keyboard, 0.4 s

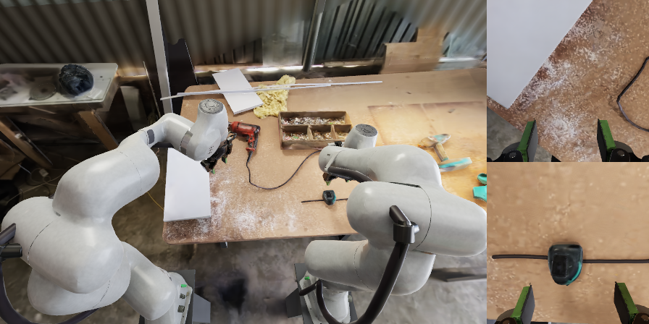R 381 981 532, 0 100 0, 99 0 15, 79. L -123 848 538, -6 100 6, 69 0 72, 60. Camera 1112, -2 84 55, 100 3 0

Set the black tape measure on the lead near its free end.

R> d2 r12 w7 x1 L> x1
